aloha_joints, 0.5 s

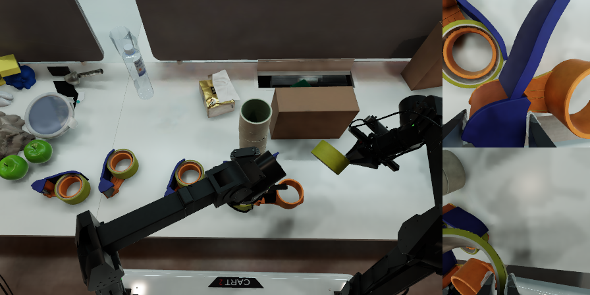R joints -16 105 99 -90 -31 7, 331 -302 180, 6 53 -85, -40 -77 -50, 10. L joints -60 106 99 -61 -11 -60, 246 -58 159, 30 -23 -93, 1 -97 24, 41. Camera -2 5 852, 48 3 -88, 2 -100 -3
[-1.039, 1.858, 1.734, -1.058, -0.184, -1.040, 0.48, -0.280, 1.828, 1.722, -1.577, -0.547, 0.122, 0.11]

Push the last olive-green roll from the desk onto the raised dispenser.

[-1.039, 1.858, 1.734, -1.058, -0.184, -1.040, 0.00, -0.242, 1.711, 1.700, -1.492, -0.529, -0.377, 0.00]
